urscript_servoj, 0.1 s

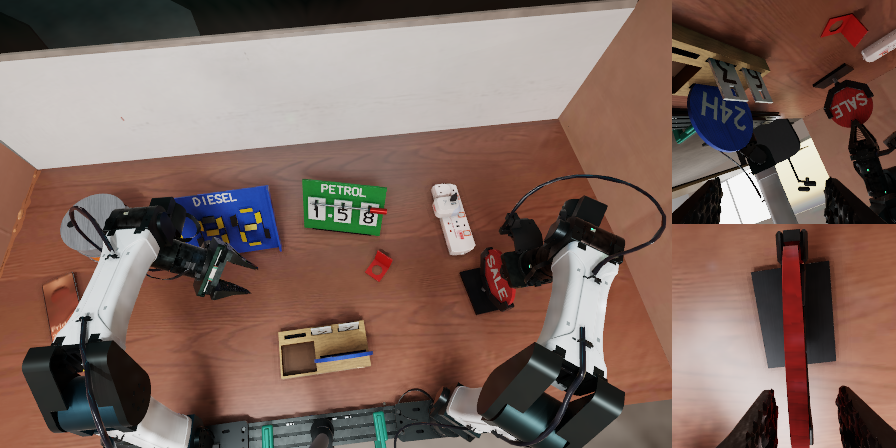R joints -38 90 76 -69 -7 -40, 252 -423 158, 18 2 -98, 5 -100 -1, 30. L joints -2 103 86 -87 52 -42, 287 115 197, -16 -78 -61, 78 -48 41, 45. Camera 49 -50 878, 45 -3 -89, -10 -99 -2
servoj([-0.6597, 1.5739, 1.3276, -1.1971, -0.1306, -0.7054]) # right
rq_move(176) # right
servoj([-0.0411, 1.8038, 1.5027, -1.5105, 0.9115, -0.7255]) # left
rq_move(134) # left

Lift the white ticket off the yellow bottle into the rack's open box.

servoj([-0.6563, 1.5678, 1.3835, -1.2592, -0.1116, -0.7045]) # right
rq_move(175) # right
servoj([0.1023, 1.6441, 1.3618, -1.4801, 0.9542, -0.4716]) # left
rq_move(133) # left
